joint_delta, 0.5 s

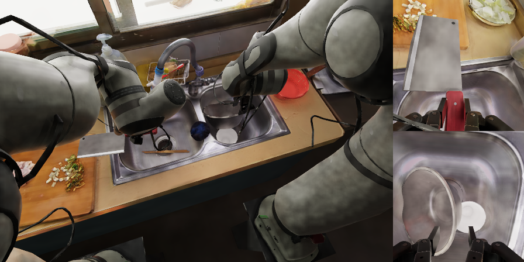R joints -2 8 -1 -149 10 156 71, 436 -316 223, -2 6 -100, -100 -10 1, 45. L joints -41 6 5 -141 48 132 -154, 424 127 283, 29 50 -82, 95 -24 19, 28. Camera 2 3 978, 45 -14 -88, -29 -96 0

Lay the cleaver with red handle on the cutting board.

R498500500501502498499501 L553520548497554539506472
